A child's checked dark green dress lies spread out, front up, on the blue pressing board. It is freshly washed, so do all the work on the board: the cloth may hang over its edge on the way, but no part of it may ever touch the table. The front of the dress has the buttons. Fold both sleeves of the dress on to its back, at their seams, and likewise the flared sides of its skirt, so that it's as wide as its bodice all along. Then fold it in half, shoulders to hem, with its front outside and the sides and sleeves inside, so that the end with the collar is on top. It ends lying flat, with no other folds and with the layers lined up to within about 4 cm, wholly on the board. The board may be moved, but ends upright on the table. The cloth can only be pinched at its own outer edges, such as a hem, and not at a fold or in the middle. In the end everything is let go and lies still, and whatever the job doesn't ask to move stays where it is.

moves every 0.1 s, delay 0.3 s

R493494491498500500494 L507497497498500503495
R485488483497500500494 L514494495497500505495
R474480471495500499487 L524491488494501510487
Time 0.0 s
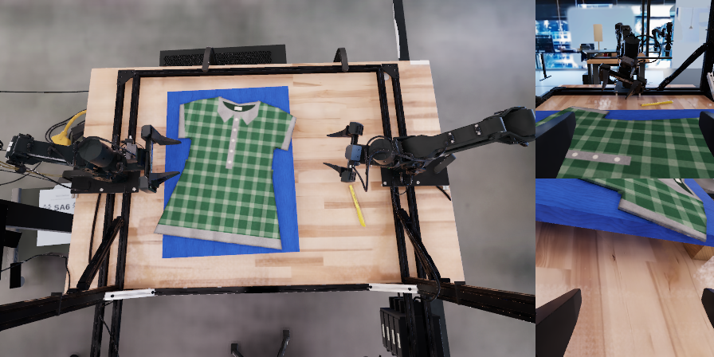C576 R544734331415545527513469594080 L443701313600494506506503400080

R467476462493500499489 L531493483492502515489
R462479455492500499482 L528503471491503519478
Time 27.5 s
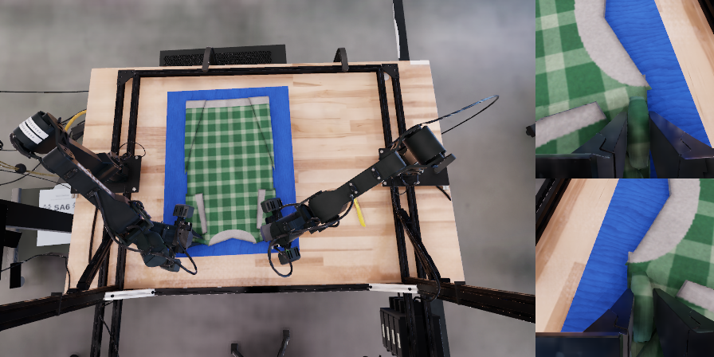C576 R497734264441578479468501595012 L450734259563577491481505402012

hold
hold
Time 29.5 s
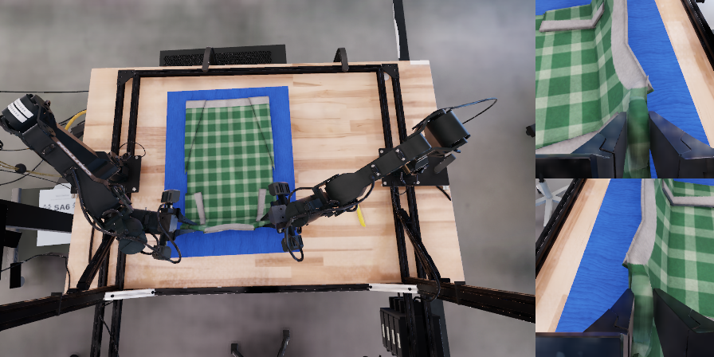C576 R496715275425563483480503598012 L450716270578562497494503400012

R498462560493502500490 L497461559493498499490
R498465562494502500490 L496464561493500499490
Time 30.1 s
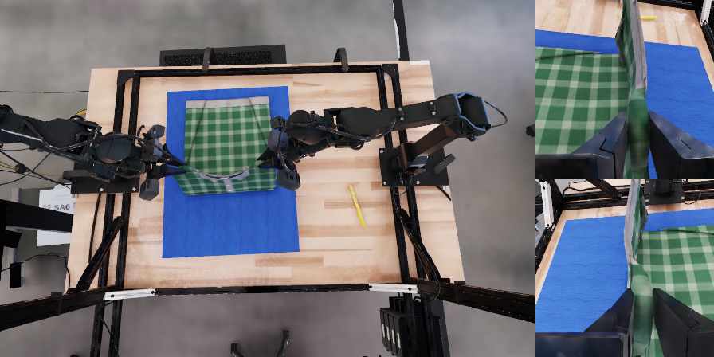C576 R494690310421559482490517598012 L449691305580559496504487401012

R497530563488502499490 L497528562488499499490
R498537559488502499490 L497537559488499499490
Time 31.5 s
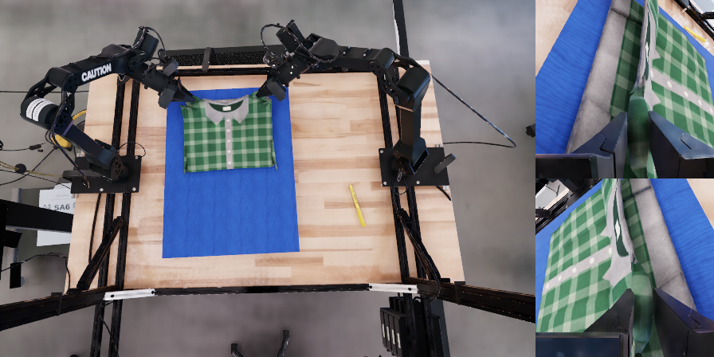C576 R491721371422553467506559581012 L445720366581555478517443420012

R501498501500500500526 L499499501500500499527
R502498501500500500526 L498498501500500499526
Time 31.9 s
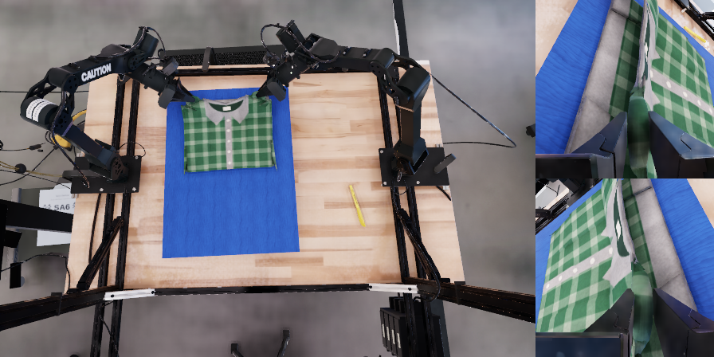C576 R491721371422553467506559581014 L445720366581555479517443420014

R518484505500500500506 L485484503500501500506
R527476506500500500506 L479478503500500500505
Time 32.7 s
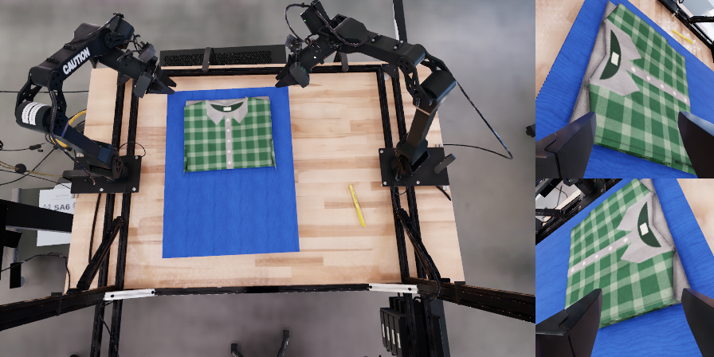C576 R508706374422553467505558581054 L432706367581554478516443419054

R500500500
hold
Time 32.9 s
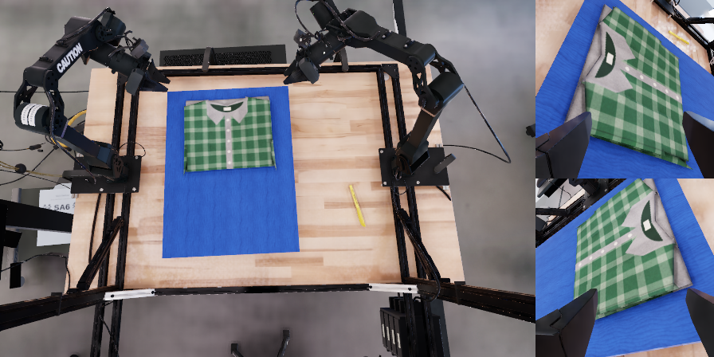C576 R513703374422553467505559580058 L429702367581554478516443419058

hold
hold
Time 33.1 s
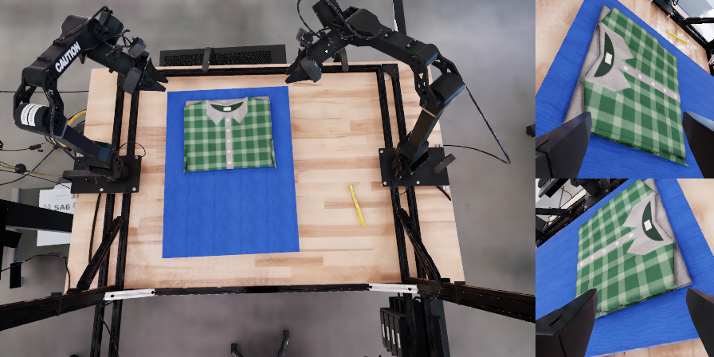C576 R513702374422553467505559581059 L429701367581554478516443419058

hold
hold
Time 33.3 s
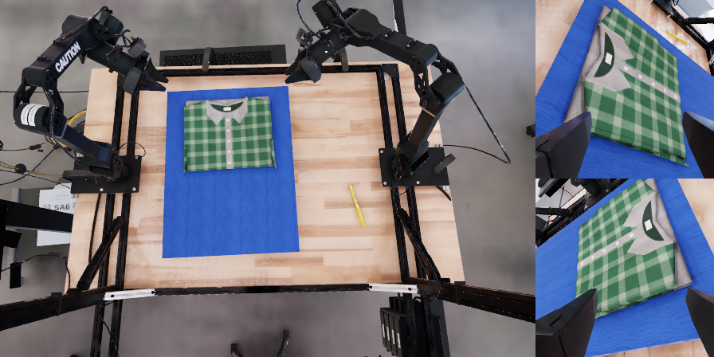C576 R513702374422553466505559581059 L429701367581554479516443419058

hold
hold
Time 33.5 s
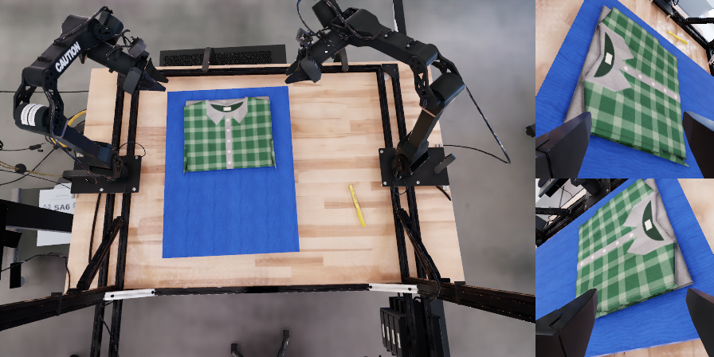C576 R513702374422553466505559581059 L429701367581554478516443419058

hold
hold
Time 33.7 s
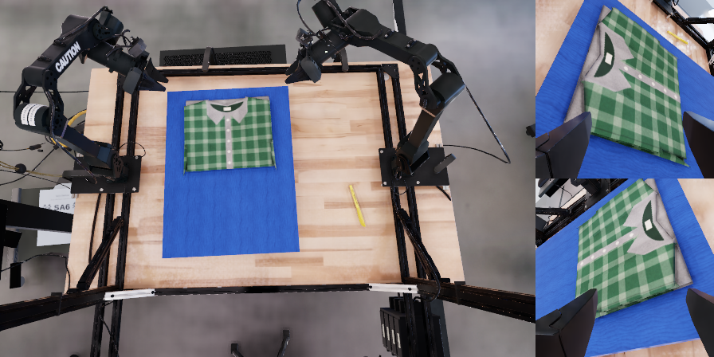C576 R513702374422553466505559581059 L429701367581554478516443419058

hold
hold
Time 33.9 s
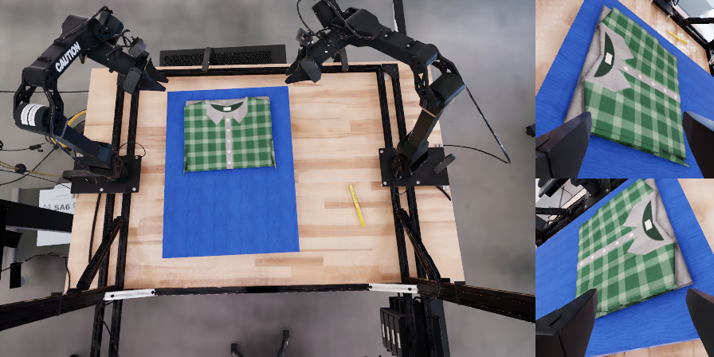C576 R513702374422553466505559581059 L429701367581554478516443419058

hold
hold
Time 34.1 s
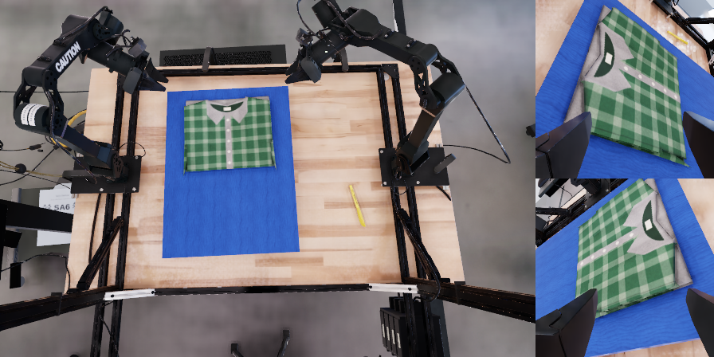C576 R513702374422553466505559581059 L429701367581554478516443419058

hold
hold
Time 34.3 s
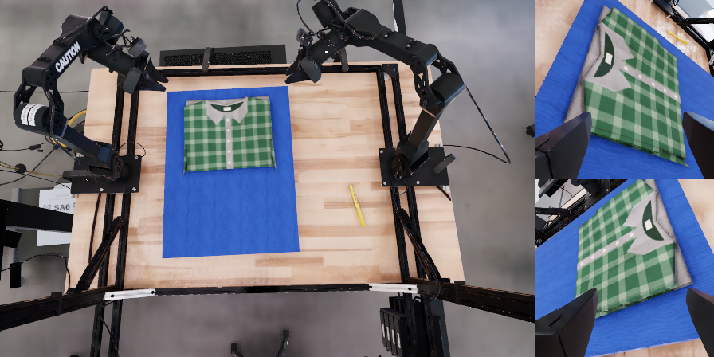C576 R513702374422553466505559581059 L429701367581554478516443419059

done
